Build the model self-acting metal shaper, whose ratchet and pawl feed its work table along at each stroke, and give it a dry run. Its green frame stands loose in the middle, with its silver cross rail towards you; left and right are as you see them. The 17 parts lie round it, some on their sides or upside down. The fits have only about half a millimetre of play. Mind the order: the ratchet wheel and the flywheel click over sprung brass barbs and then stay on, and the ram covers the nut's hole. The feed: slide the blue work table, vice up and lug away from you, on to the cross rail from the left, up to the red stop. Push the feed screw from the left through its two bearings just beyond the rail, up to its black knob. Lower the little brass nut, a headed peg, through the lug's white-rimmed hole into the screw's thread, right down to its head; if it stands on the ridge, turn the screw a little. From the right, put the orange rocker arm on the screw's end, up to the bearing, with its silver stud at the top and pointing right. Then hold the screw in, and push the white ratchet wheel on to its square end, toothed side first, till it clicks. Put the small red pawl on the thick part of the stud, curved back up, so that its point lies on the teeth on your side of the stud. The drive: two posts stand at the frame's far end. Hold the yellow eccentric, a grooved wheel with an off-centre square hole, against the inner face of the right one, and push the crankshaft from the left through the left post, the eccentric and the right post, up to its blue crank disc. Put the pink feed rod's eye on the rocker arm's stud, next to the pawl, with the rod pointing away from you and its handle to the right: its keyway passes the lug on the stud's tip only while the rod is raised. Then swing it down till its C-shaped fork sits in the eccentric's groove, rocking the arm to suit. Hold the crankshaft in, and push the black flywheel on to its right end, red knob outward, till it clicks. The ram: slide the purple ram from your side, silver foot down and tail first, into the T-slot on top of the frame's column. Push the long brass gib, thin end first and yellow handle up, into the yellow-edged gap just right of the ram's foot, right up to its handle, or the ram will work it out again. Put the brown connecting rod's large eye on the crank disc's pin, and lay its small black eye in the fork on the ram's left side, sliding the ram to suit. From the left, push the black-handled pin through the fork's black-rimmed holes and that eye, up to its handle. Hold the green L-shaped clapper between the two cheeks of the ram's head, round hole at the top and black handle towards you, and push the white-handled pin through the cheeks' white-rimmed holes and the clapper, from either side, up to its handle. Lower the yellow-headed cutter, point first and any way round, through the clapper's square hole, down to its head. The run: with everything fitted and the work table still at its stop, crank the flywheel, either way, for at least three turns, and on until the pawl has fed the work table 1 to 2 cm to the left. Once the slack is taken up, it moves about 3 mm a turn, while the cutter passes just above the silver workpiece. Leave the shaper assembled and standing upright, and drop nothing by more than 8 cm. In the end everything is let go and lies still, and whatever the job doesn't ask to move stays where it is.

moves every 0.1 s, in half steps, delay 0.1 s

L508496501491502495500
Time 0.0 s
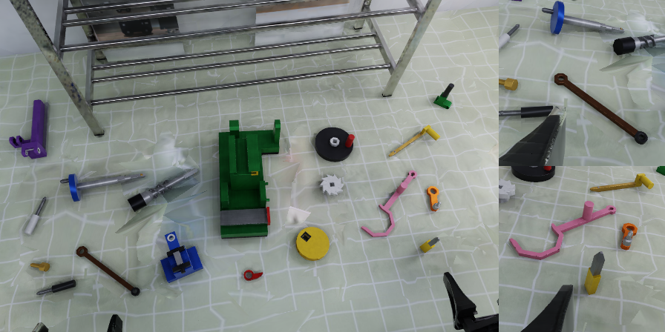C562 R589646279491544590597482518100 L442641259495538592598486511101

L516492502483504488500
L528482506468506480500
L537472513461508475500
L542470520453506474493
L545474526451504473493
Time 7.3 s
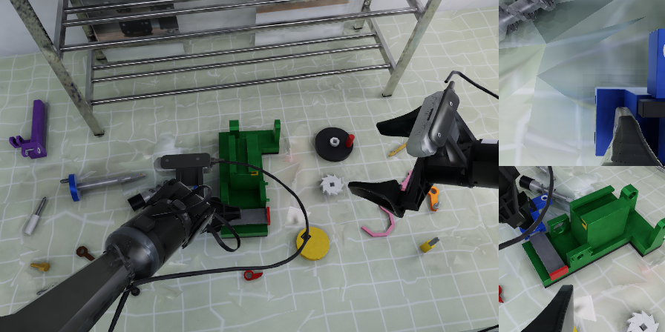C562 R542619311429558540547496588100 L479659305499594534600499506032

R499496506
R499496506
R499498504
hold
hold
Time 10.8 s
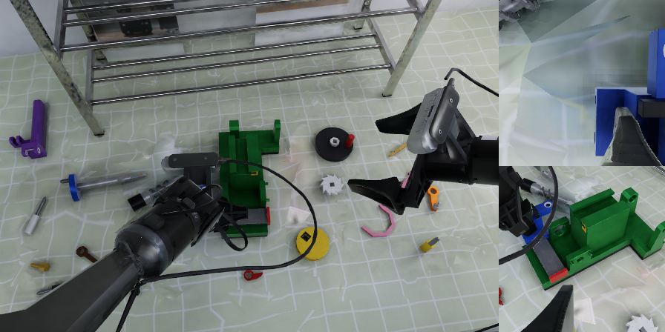C562 R542618312428557540546497589100 L482659305499594533600499506032

L506500499
L506500499
L504500499
L504500499
L502500500
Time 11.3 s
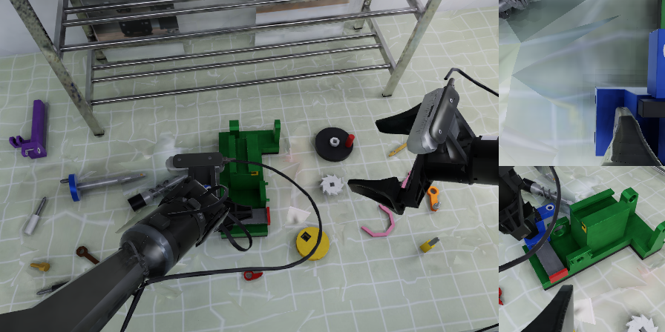C562 R542618312428557540546497589100 L484659305500594533600498506032

hold
hold
hold
hold
hold
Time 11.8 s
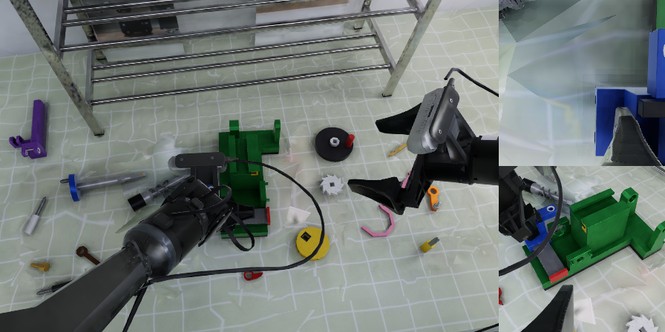C562 R542618312428557540546497589100 L484659305499594533600499506032

hold
hold
hold
hold
L500500498500500500509
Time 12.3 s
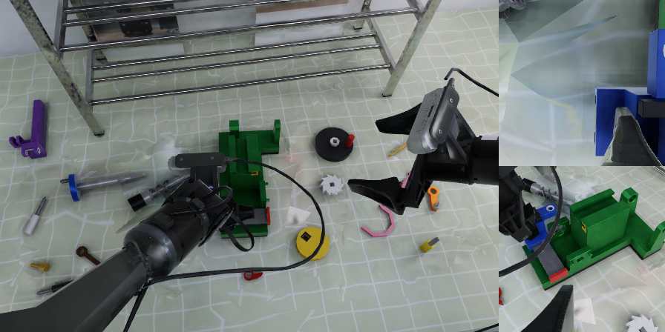C562 R542618312428557540546497589100 L484659305499594533600499506032

L502502498
L506502499
L508502499
L514502500
L516502500
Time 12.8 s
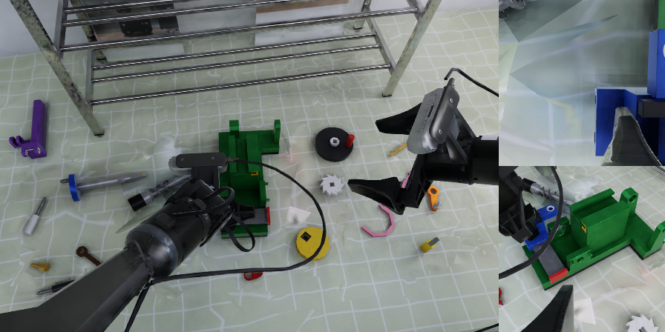C562 R542618312428557540546497589100 L485659305498594533600500506032

L518502498
L520502499
L516502498
L518502498
L518502500
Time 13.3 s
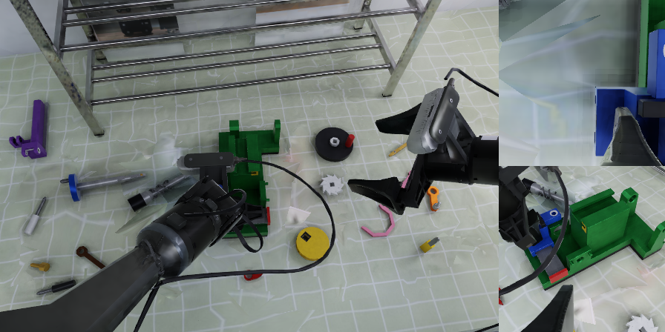C562 R542618312428557540546497589100 L488659305498594533600500506032

L518502500
L518502498
L520502499
L518502500
L518502500
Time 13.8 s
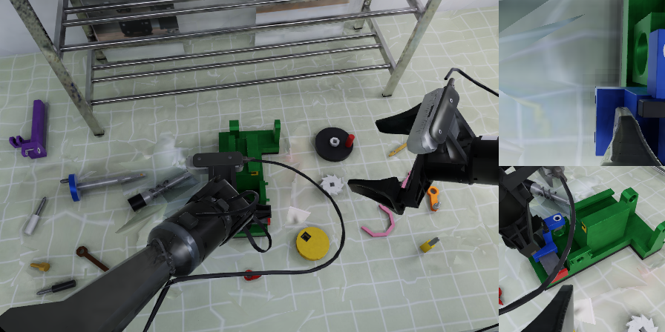C562 R542618312428557540546497589100 L491659305498594533600500506032

L518502500
L518502500
L518500500
L520500501
L518502500
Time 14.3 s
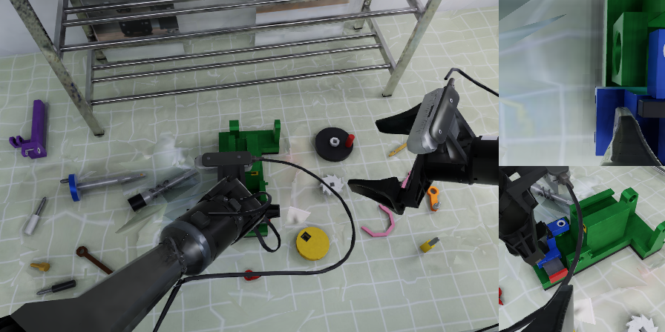C562 R542618312428557540546497589100 L494659305498594533600500506032

L520500501
L526500501
L528500502
L534500502503502494500
L538498501503502492500
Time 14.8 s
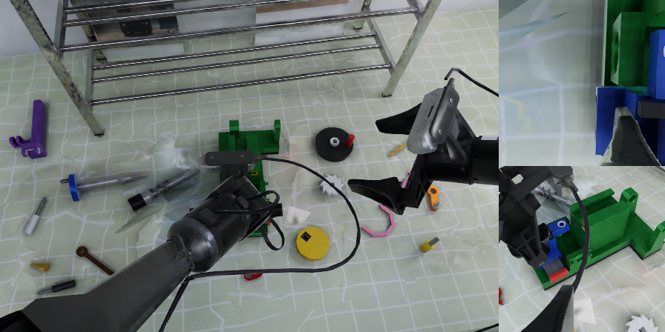C562 R542618312428557540546497589100 L494659305495595532600503508033

L540498501503504492500
L542498503505504493500
L542498503505504491500
L500500500500500500500
L500500500
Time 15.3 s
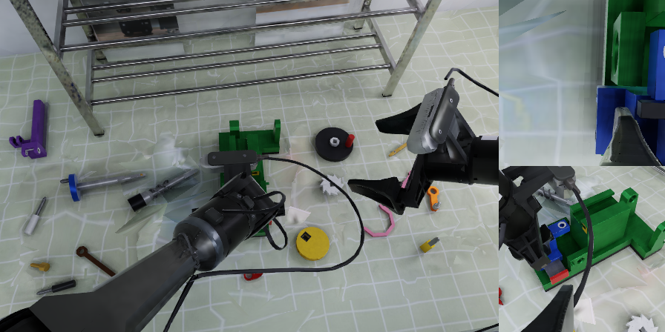C562 R542618312428557540546497589100 L495659305494595531599504509033

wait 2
L502500500503504494500
L500500502506508489500
L502500500505506491500
L508500499503504492500
L512500500
L514500500
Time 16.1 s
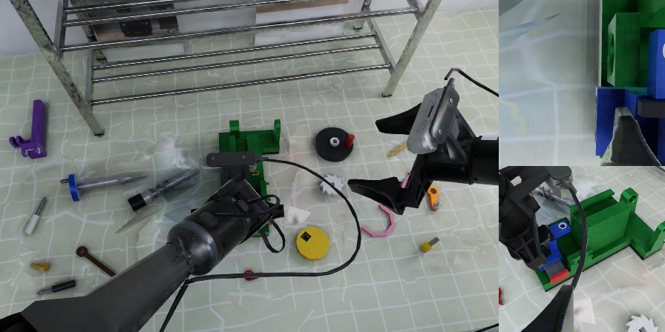C562 R542618312428557540546497589100 L495659305497594533600501507032

L518500500
L524500501
L524500501
L524500501
L524500501
L522500501
L524500501
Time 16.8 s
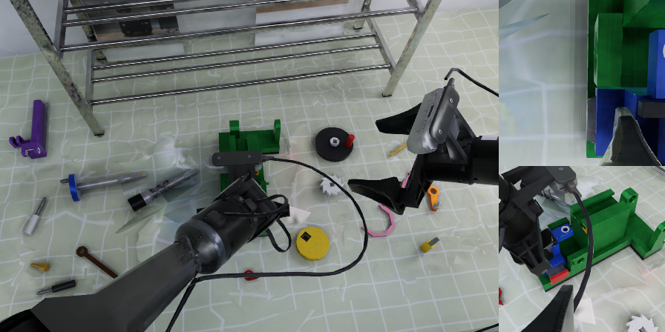C562 R542618312428557540546497589100 L497659306497594533600501507032

L526500501
L526498501503504494500
L528498502503504494500
L530498502503504494500
L528498502503504494500
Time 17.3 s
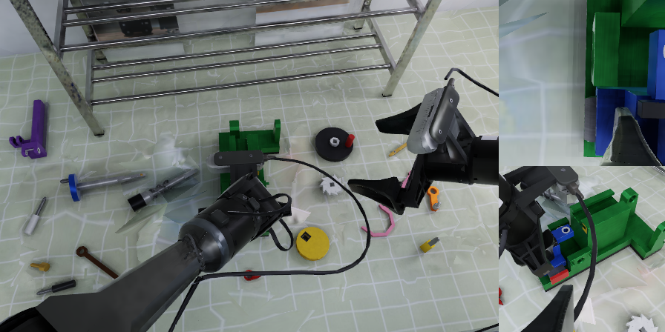C562 R542618312428557540546497589100 L499659306496594533600501507032

L520498503
L516498502
L514498502
L512498502
L512498502
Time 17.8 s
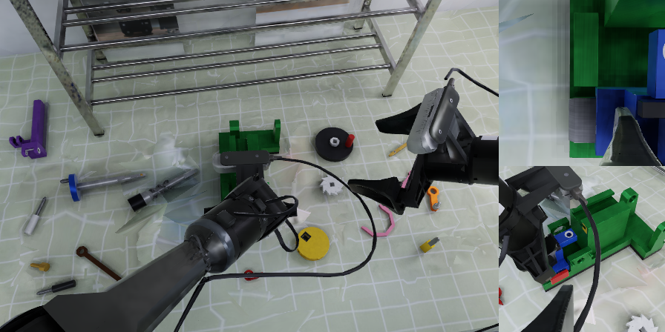C562 R542618312428557540546497589100 L500659306497594533600501506032

L512498502
L510498501
L510498501
L508498501
L506498501
L504498503
hold
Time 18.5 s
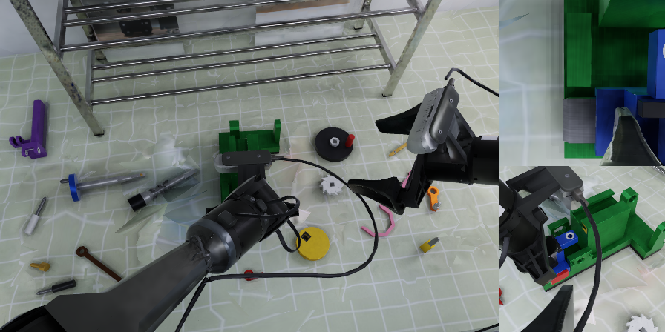C562 R542618312428557540546497589100 L501659306498594533600500506032

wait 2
L502500500500500500514
L500502500500500500508
L496502497
L492504497
L492504497
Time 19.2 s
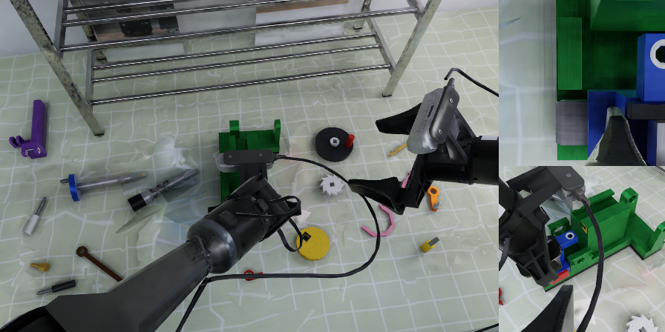C562 R542618312428557540546497589100 L502658306499594534600499506041

L492504497
L492504497
L492504497
L492504497
L492504497
L492504497
L494504497
L494504497
L494504497
L494504497
L496502497
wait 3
L498492498
L499484494
L500466488
L502450484
